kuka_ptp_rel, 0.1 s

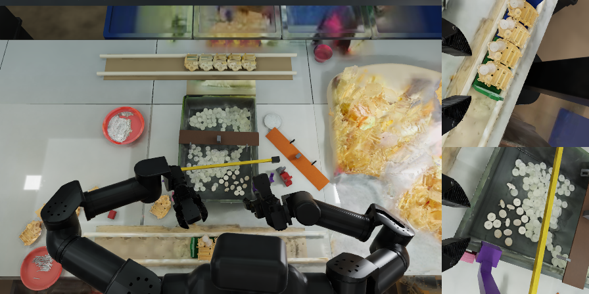R joints -36 -52 67 -133 -108 34 -69, 307 -68 165, 37 23 -90, 36 -93 -8, 41. L joints -80 62 -105 -122 5 -9 -75, 216 152 208, -44 -17 -88, -41 91 3, 55. Camera 74 59 1389, 35 0 -94, 0 -100 0

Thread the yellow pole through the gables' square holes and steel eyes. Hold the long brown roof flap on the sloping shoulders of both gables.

R: PTP_REL {A1 -1.49, A2 1.00, A3 0.06, A4 1.21, A5 0.80, A6 2.03, A7 1.77}
R: GRIP(41.7)
L: PTP_REL {A1 -0.65, A2 -0.88, A3 0.67, A4 1.37, A5 1.76, A6 1.49, A7 -0.42}
L: GRIP(55.4)
